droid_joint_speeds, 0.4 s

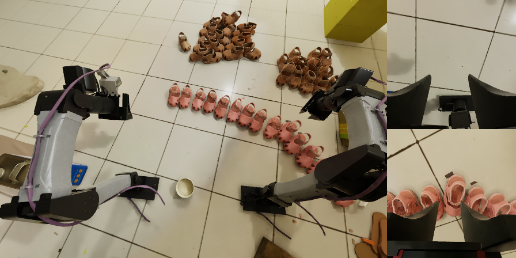R joints -23 106 93 -51 6 11, 384 -483 150, 37 -27 -89, -57 -82 1, 41. L joints 10 78 82 -68 5 9, 278 350 228, 45 0 -89, -1 -100 0, 68. Camera 57 4 728, 34 7 -94, 9 -100 -4

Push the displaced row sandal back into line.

[-0.05, 0.28, 0.26, -0.06, -0.03, -0.06, 0.65, 0.00, 0.00, 0.00, 0.00, 0.00, 0.00, 0.21]
